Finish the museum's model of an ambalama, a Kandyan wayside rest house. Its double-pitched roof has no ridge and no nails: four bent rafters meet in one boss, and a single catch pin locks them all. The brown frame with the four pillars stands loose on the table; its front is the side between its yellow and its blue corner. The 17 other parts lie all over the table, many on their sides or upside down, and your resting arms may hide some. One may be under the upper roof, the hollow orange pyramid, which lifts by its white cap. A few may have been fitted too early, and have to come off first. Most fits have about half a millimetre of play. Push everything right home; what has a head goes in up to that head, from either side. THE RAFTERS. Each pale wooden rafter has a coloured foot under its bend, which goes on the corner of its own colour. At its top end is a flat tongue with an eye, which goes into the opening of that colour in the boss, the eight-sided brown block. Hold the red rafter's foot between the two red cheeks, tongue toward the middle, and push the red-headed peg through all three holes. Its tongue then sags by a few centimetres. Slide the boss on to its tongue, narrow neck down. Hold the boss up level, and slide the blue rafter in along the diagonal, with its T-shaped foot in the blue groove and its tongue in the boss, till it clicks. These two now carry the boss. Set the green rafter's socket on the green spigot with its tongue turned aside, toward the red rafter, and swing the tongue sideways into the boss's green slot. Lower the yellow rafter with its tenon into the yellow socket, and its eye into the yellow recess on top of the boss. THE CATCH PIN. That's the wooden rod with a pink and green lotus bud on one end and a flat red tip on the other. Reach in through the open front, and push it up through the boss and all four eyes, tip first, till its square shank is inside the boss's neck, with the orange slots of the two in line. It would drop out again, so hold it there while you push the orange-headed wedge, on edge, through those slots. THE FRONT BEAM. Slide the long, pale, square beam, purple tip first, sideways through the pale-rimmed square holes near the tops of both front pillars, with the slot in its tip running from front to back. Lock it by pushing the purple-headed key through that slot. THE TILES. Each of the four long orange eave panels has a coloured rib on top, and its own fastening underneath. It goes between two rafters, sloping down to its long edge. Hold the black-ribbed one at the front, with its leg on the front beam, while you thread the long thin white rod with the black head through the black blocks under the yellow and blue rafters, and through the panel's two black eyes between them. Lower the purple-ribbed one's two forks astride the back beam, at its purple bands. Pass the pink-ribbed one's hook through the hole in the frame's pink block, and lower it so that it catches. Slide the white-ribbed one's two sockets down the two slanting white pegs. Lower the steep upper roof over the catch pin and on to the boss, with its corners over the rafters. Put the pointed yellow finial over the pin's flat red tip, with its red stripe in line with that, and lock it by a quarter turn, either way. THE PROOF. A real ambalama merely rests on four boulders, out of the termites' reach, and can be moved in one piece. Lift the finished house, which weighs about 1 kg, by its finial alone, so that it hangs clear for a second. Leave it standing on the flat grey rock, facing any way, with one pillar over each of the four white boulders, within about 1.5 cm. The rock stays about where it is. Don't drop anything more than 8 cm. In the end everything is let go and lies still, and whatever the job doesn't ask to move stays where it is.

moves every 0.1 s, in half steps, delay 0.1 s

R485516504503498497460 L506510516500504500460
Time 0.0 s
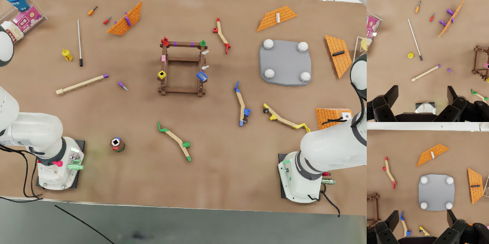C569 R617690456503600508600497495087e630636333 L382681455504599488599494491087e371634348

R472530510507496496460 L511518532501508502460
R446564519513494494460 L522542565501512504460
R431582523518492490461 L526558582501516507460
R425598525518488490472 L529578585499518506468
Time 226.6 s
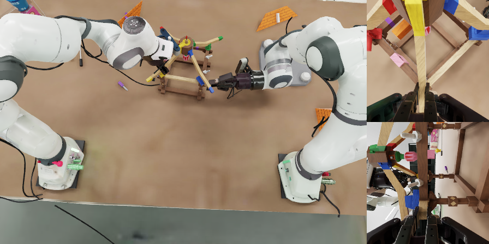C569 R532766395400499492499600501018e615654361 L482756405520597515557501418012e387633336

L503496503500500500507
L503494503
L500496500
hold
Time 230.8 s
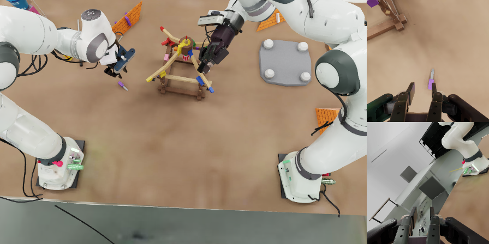C569 R519710376450520416445568548027e612645347 L434775411512599493444501417034e380632339

R459508482532460510500 L476532499501516502500
R465516482529464507500 L492514499502508499500
R472520484524470507500 L496504498
R481518492517478504500
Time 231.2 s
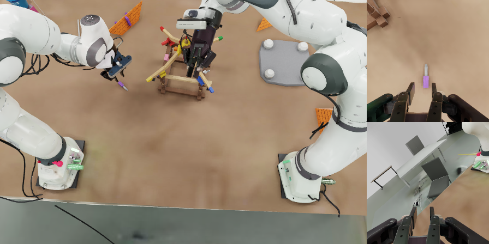C569 R510711371475539411426551543027e604650350 L429782410510599492433500426034e382633343

R486514496511484504500
R494506499506492501500
hold
hold
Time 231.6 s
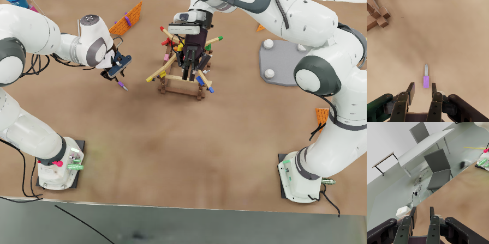C569 R507713370483545413421546540027e600652351 L429782410510599492433501426034e382633343

hold
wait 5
L502530499
L502560496
L502564496
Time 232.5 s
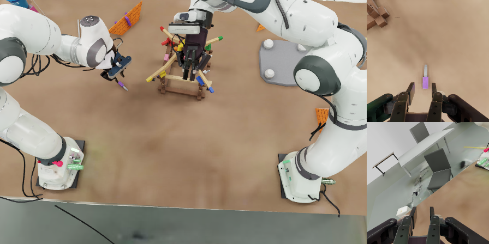C569 R507713370483545412421547539027e600652351 L429785409510599491433501426034e383634344

L504552499
L507542499
L504542499
L504532502
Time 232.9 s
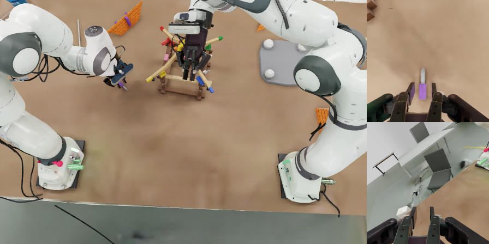C569 R507713370483545412421547539027e600652351 L429796408510599492433501426034e388638352

L504508502500500500465
L503500503500500500465
L501502502500500500468
L501502502500500500478
